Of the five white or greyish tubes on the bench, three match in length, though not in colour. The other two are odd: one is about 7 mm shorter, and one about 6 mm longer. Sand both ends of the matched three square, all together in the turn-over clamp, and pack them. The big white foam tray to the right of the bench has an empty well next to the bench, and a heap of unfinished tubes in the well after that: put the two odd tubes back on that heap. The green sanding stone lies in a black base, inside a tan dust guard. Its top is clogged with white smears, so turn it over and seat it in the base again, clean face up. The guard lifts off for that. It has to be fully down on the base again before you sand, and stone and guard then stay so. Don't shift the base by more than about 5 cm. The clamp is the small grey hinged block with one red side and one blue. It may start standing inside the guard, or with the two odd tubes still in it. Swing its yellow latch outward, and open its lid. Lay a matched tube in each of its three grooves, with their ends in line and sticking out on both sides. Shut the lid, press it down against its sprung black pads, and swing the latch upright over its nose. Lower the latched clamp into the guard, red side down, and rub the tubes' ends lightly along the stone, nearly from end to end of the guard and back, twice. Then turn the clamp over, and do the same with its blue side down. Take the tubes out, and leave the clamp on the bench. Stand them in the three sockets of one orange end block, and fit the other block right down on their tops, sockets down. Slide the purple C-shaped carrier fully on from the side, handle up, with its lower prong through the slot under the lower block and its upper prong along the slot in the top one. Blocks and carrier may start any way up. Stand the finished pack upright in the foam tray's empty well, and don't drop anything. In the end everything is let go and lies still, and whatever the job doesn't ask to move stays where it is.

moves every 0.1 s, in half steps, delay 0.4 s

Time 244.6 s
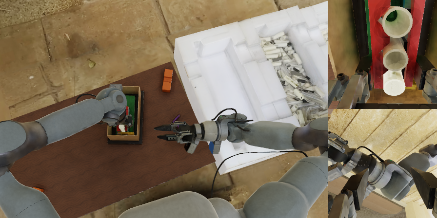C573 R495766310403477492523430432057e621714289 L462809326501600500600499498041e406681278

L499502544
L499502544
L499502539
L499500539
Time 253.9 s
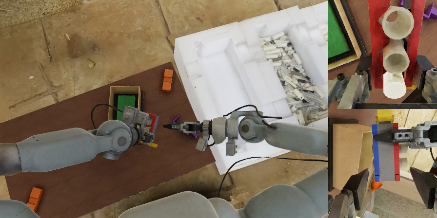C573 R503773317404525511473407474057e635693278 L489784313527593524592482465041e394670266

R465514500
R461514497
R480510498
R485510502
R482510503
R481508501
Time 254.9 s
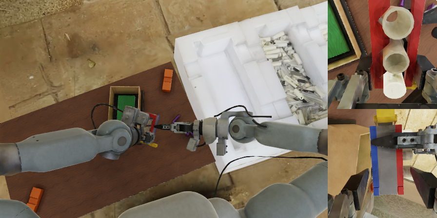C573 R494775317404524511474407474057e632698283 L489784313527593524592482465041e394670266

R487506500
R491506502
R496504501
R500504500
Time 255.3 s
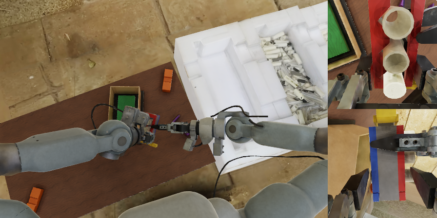C573 R492776318404524511474407474057e630699284 L489784313527593524592482465041e394670266

hold
hold
hold
R500502500501500498460
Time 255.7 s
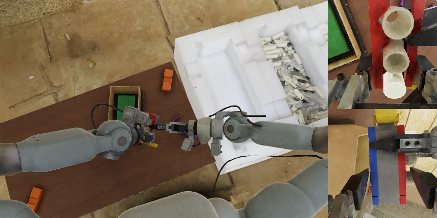C573 R491776318404524511474407474057e630700285 L489784313527593524592482465041e394670266

R498502499501500498460
R498500499500500500460
R500500500500500500460
R498500499500498500460
R498500499500498500460
hold
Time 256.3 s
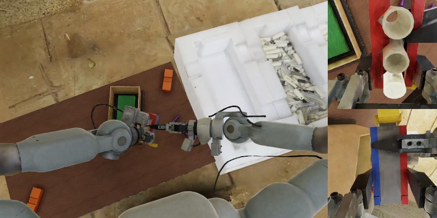C573 R491777318404525511473407474044e630700285 L489784313527593524592482465041e394670266

hold
hold
hold
hold
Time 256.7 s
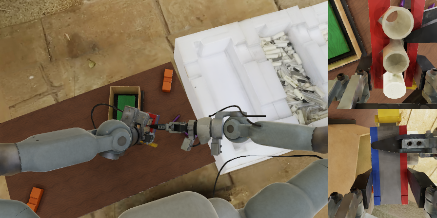C573 R491777318404525511473407474044e630700285 L489784313527593524592482465041e394670266

L500500500500500500518
L500500500500500500518
L501500498500500500515
R499494502 L501500498500500500505
R499494502
R499494502
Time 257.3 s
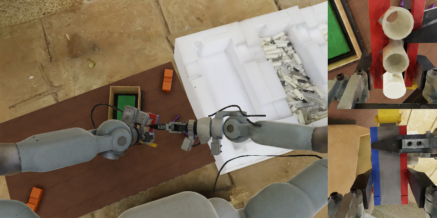C573 R491778318404526510472407474044e629700285 L489784313527593525592482465053e394670266

R499494502
R501508502498502499490 L493484496
R505522504494502498490 L486466490
R506528493480506492490 L484456489
R506526481469510486490 L486456490
R500518471465510483490 L482466497
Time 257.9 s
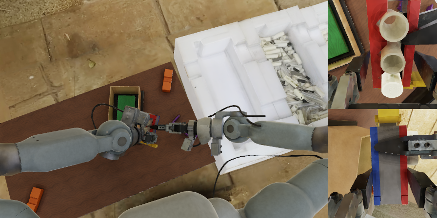C573 R491778318404526510472407474044e629700285 L489784313528593525592482465057e394669266

R498512472467510484490 L475478505
R499510477469512484490 L472484508
R499512477469512484490 L472484508e495470482
R499512477469512484490 L471490512e498468485
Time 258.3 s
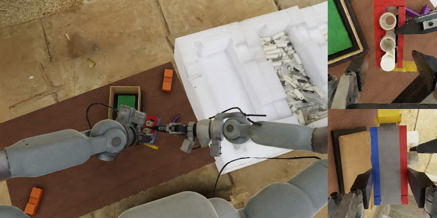C573 R492783316407535511464407491044e630700285 L486776311528593525592482465057e391665261

R498512479470514483490e502506494 L466494515
R498510479472516481490e501510496 L466500517
R497510476472516483490 L468502517
R496514472472516483490 L470502516e502480492
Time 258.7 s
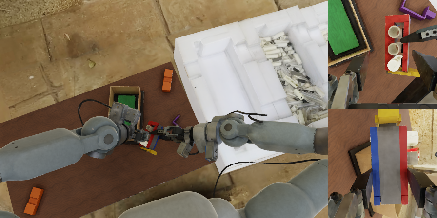C573 R493788311414550509452414521044e630699285 L481771313528593525592482465057e388661257

R497514474472518481490 L470502516e506472495
R496510478474518482490 L470502518
R496510478476518482490 L471504514
R496512478477520480490 L476504511
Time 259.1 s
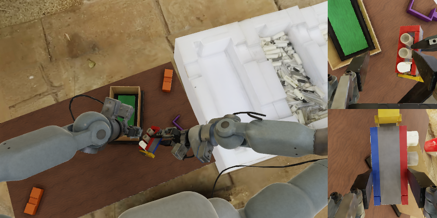C573 R493791308422562508446427541044e630700285 L477771315528593525592482465057e387659254

R497512476477520480490 L476502511e509474498
R495510475479520481490 L478502510e514468502
R498512479479522481490e475532515 L476502511
R496512478479524481490e473536515 L478504510
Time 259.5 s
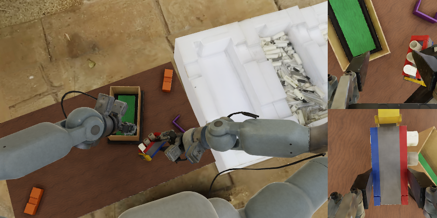C573 R494795303434575505445447565044e626703289 L471771319528593525592482465057e388655253

R497516474479526481490 L483502507
R498516472481526480490 L483502507e515472505
R500516473483526480490 L486502506e520466508
R502516480485524479490 L483502507
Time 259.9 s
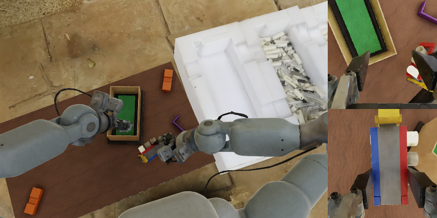C573 R494797300447585503452466581044e620706294 L468771321528593525592482464057e389651253

R520524489487528473490e375364611 L486504504
R523528492488530471490e383402578 L489504503
R514524494489530474490e398440553 L491502502e517476507
R506526495494518484490 L493502502e522472509
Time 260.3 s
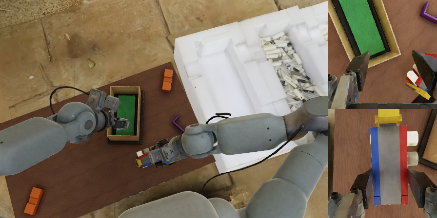C573 R492800293455589499464483592044e610702304 L466771322528593525592482465057e391648253

R502528501498508493490 L491502502
R504530499497506497490e467492511 L494504500
R504526495e461482513 L496502499
R504518501499502496490 Le517480507
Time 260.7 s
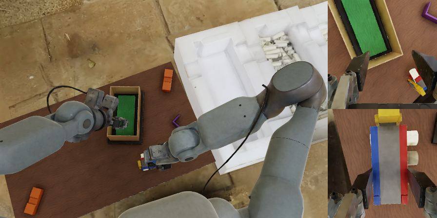C573 R494804290472596498482497598044e589685320 L465771323528593525592482464057e392646253

R503516503 Le520476508
R500514500501502498490e466482509 L494502500
R501514498499504498490e457474510 L496502499
R504514499 L498502499
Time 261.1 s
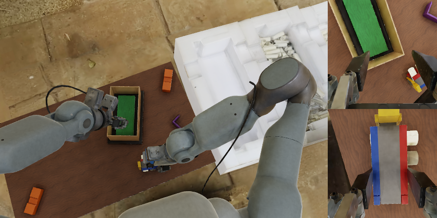C573 R495809289473596497485499599044e582683322 L465771323528593525592482465057e394644254

R503512505 L496502499
R502508501e475484505 L496502499e513486506
R501504498e478482504 Le513486506
R503502503 L496502501
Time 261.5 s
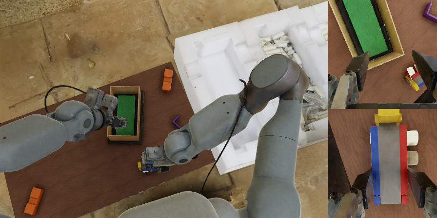C573 R495811289475597497487500599044e576681324 L464771323528593525592482465057e396641255

L496504499
L498502499
hold
L496502499
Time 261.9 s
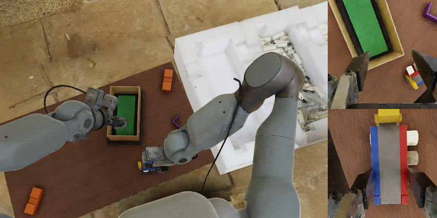C573 R495812289475597497487500599044e574679324 L464771323528593525592482465057e398640255

L496502499
hold
L498502499
L498502499
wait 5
R500500500500500500515
R500500500500500500515
R500500500500500500513
R502500501500500500505
hold
hold
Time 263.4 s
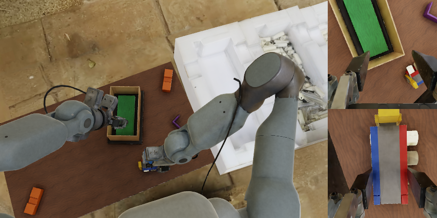C573 R495812289475597497487500599053e574679324 L464771323528593525592482465057e398640255

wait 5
R508472500 L509514484495496503467
R518444501 L517526470490490505467
R518438501e513426491 L525528466490492505476
R535460508e514430488 L527526466492492506493
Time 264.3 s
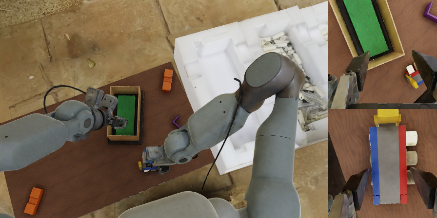C573 R495812289475597497487500599057e575677324 L464771323528593525592482465057e399640256

R558482522 L527530464492488506500
R563494521 L527528464490490505500
R561496520 L525526466490492505500
R562498523e534460479 L527526466492490506500
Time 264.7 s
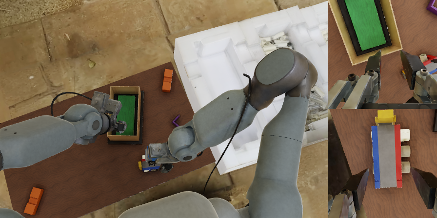C573 R499802290474597497487499599057e580669322 L467776318521595521595485474025e402640261

R561500525e525460480 L527526466492490506500e503536526
R563500525 L527528464492492506500e495548524
R568500525 L530528463490488505500
R562500523 L529526465492490506500
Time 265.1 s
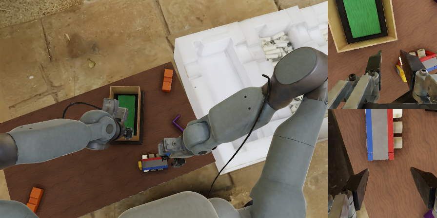C573 R512801295474597497487500599057e588661318 L471782311515598516598488483025e407642267

R561500527 L528526469494492507500e497556524
R564500530 L525528464492488506500e487572521
R562502529 L531526466491488502500
R562502529e550494465 L528526469492490506500
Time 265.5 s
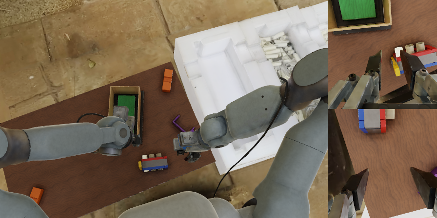C573 R524801299475597497487500599057e596655312 L476788304509599511599492492025e408650272

R562500529e551496463 L526526470493490508500e485596514
R558500528 L531526467493488504500e486596511
R534500519 L522514482496492499500
R529500515 L517512486498494501500
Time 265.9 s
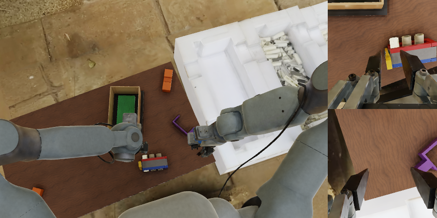C573 R536801304475597497486500599057e604652306 L479793298502600506600498500025e409661277

R527500514 L510512486497494503500e494554500
R530502517 L513512483497496503500e490566497
R525500514e522504482 L514510488498494501500
R520500510e524508482 L513508491
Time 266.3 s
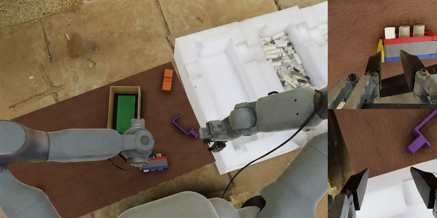C573 R544801308475597497487500599057e610651302 L483797293499600503600501505025e408674279

R516500509 L508506494498498499500e493540494
R516500509 L506504493e490542491
R514500508 L508506494498496499500
R512502508 L507504496
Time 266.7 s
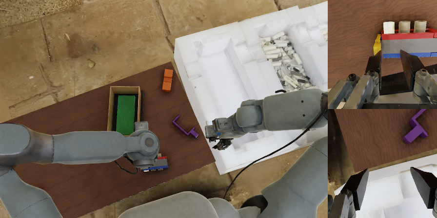C573 R549801310474597497487500599057e614651299 L485799290496600501600504509025e407683279

R510500507e519510487 L506504495499496502500
R511500505e521512485 L506502495
R505500506 L504502499e499514498
R501500504 Le495512496
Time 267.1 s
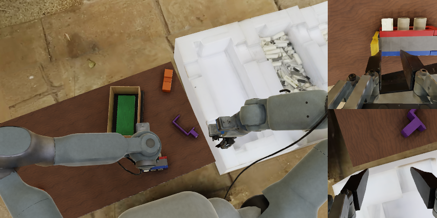C573 R552801311475597497487500599057e616651297 L486800289496600500599504510025e407688279

hold
hold
hold
hold
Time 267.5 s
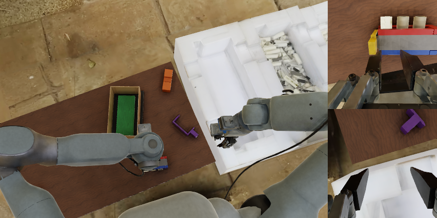C573 R553801311474597497487500599057e618652295 L486801288495600499599505511025e408689279

hold
L500512500
L501524502
L500528500
L501522498
L502518499
L502516499
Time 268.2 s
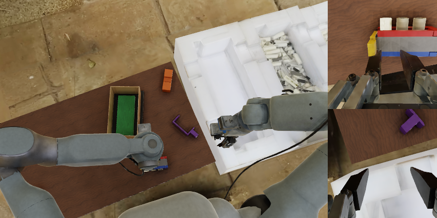C573 R553801312475597497487500599057e618652295 L486802289495600500599505512025e408691279

L502514499
L501512498
L502512499
L502512499
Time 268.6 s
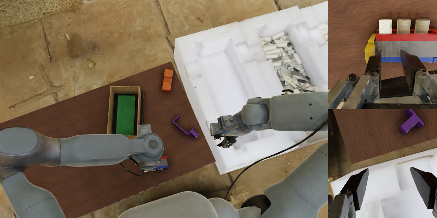C573 R553801312475597497487499599057e618652295 L487806289495600500599505512025e409693279

L502508499
L501504498
hold
hold
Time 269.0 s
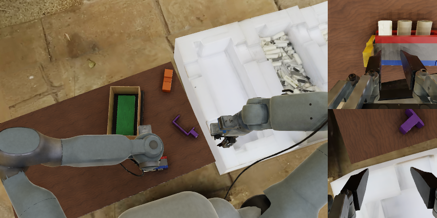C573 R553801312475597497487499599057e618652295 L487809289495600500599505512025e409694279

L494502498500500500532
L489502497500500500532
L487502496498500499523
L485502495498500499507
L487502496
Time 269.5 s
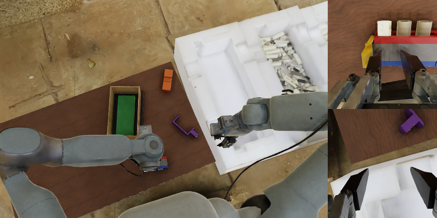C573 R553801312475597497487500599057e618652295 L487809289495600500599505512029e409695279

L483500495
L485502495
L489502497
L492502498
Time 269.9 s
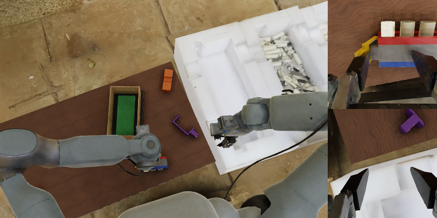C573 R553801312475597497487500599057e618652295 L485809289497600499599504512056e407694278

L492502498
L492502498
L493502496
L495502496
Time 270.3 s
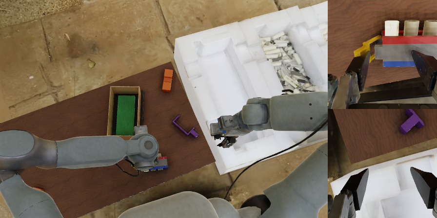C573 R553801312475597497487500599057e618652295 L484809289496600499599504512056e405694276

L494502498
L494502498
L494502498
L494502498
L494502498
L494498498502500488500
L492492498504500474500
L490488497504498466500
L497486497504500466500
L497486497504500466500e440474434
L497488495504500466500e450470437
L490488499503500468500
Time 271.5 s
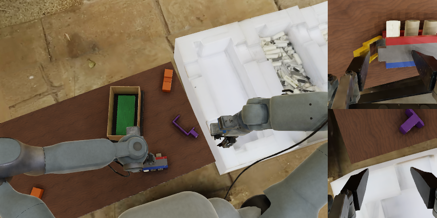C573 R553801312475597497487500599057e618652295 L483808289512599501599488512056e396692268

L492488498504500466500
L493488502504498466500
L494492498502498465500e476484455
L500500500501498482500e497476497
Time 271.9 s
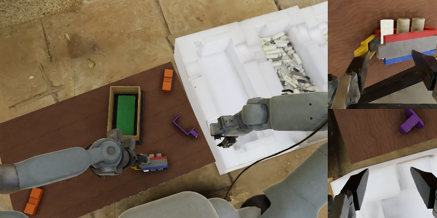C573 R553801312475597497487500599057e618652295 L483805288537593504592463510056e384689254

L499508504
L513506504
L513506504
L510504501e513484527
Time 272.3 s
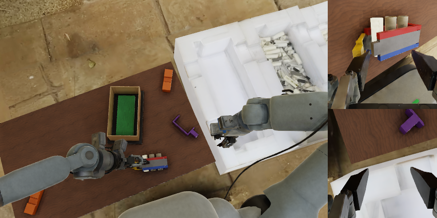C573 R553801312475597497487500599057e618652295 L481804288555583506582444510056e379688244

L510504501e514480529
L505506504
L505506504
L507504504
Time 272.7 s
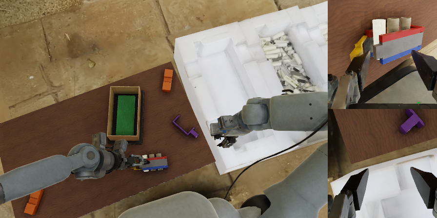C573 R553801312475597497487500599057e618652295 L484805288555583506582444510056e380687247

L510506501e512490522
L508504500e514486523
hold
L501498504
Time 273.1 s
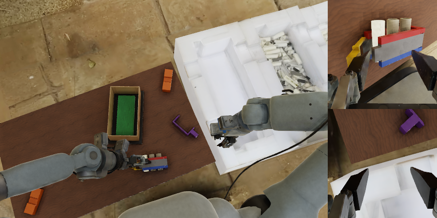C573 R553801312475597497487500599057e618652295 L485807289555583507583445510056e382685251

L503498505
L503498505
L501498502
L503496503
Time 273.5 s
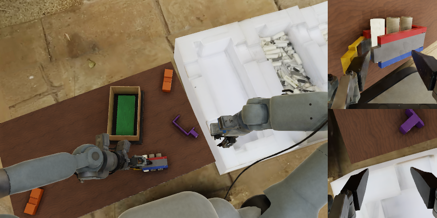C573 R553801312475597497487500599057e618652295 L485808288555583506582444510056e384684254

L503496503
L503496503
L503496503
L501496502
L501498502
L504486501
L506476502
L510464503
L512458502
L518450503
L524446503
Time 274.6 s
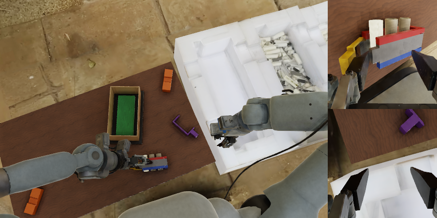C573 R553801312475597497487500599057e618652295 L486806289555583506583444510056e384682254

L532442505
L538442505
L546448506
L552454507e510502516
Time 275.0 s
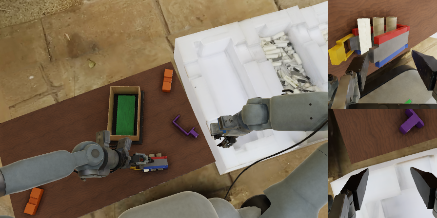C573 R553801312475597497487500599057e618652295 L488797289555583506583445511056e383678253

L558464507e514514523
L563470506
L539484501
L535492502
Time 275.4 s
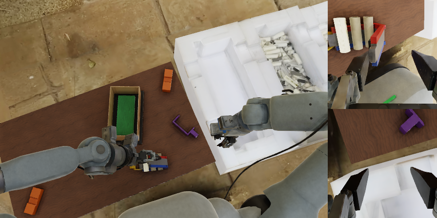C573 R553801312475597497487500599057e618652295 L496787291555583507583445510056e385675256

L539496503e512534516
L543494502e510542516
L526496504
L520498502
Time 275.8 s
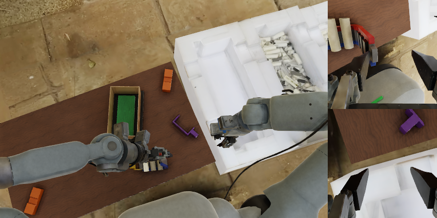C573 R553801312475597497487500599057e618652295 L505783292555583507582444510056e388677260

L520502504
L522504502e508524509
L516504503e505524504
L515502500
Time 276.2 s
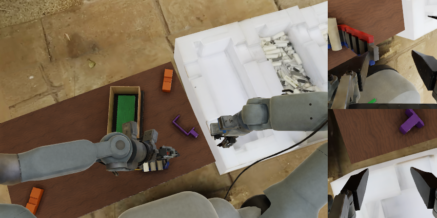C573 R553801312475597497487500599057e618652295 L511783292555583507582444510056e391682264

L514500502
L512502502
L512502502
L510502501
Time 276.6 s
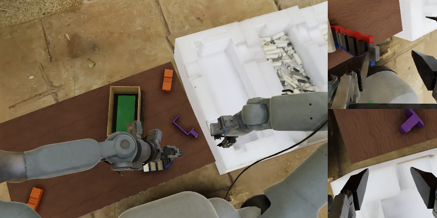C573 R553801312475597497487500599057e618652295 L515783293555583507582444510056e392685266

L506500500
Le497510497
Le497510495
hold
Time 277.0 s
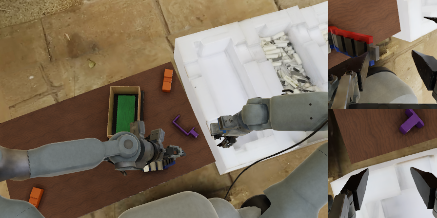C573 R553801312475597497487500599057e618652295 L517784293555583507582444510056e394686267

hold
hold
R482502524507486496494 L496496501
R463504547512472493495 L492492500
